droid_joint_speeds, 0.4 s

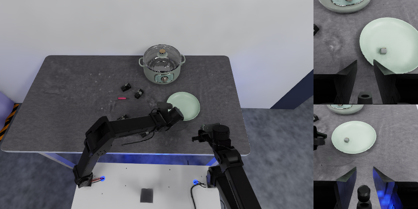R joints 9 31 22 -32 0 0, 223 -271 125, 76 12 -64, 16 -99 0, 31. L joints -60 121 88 -22 -33 -40, 337 -94 78, 71 -13 -69, -17 -99 1, 32. Camera -122 -44 926, 52 1 -86, 1 -100 -1

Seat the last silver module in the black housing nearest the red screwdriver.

[-0.01, 0.00, 0.00, 0.00, 0.00, 0.00, 0.63, -0.03, 0.42, 0.53, -0.12, 0.02, 0.00, 0.63]
